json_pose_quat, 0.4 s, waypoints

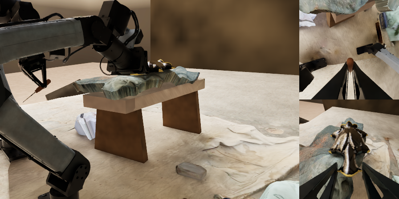R 286 -147 311, 81 34 -47, 44 -89 10, 57. L 63 30 276, 23 -40 -89, -18 -91 36, 13. Camera -189 -745 415, 64 73 -24, 75 -66 0
{"right": {"position": [0.286, -0.147, 0.311], "rotation": [0.073, -0.831, -0.217, -0.507], "gripper": 0.057}, "left": {"position": [0.063, 0.030, 0.276], "rotation": [0.195, 0.970, -0.069, 0.131], "gripper": 0.013}}

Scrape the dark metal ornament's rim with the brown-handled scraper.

{"right": {"position": [0.285, -0.129, 0.307], "rotation": [0.127, -0.800, -0.303, -0.501], "gripper": 0.016}, "left": {"position": [0.110, 0.031, 0.348], "rotation": [0.257, 0.925, -0.135, 0.243], "gripper": 0.000}}
